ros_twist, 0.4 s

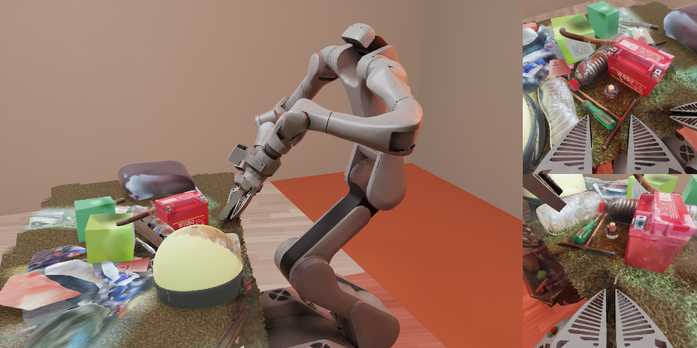R 462 -11 18, 58 40 -71, 56 -83 0, 12. L 530 161 120, 48 -32 -82, -56 -83 -1, 64. Camera 982 1680 816, -33 -88 -34, -94 35 0

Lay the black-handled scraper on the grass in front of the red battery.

right_twist: {linear: {x: 0.000, y: -0.001, z: 0.015}, angular: {x: 0.00, y: 0.00, z: 0.00}}
right_gripper: {position: 0.002}
left_twist: {linear: {x: 0.000, y: 0.000, z: 0.000}, angular: {x: 0.00, y: 0.00, z: 0.00}}
left_gripper: {position: 0.065}
